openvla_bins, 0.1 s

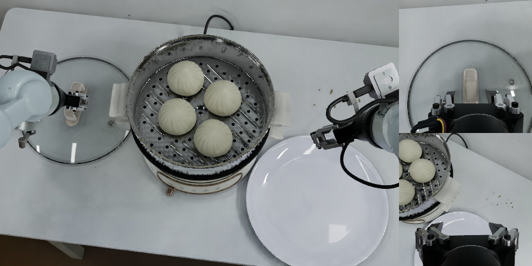R 245 -12 950, -17 -1 99, 91 -37 16, 89. L -293 -77 1203, 7 -3 100, 98 16 -6, 57. Camera 1138, 0 -38 -92

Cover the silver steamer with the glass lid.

128 128 128 128 128 128 255 128 128 128 128 128 128 148
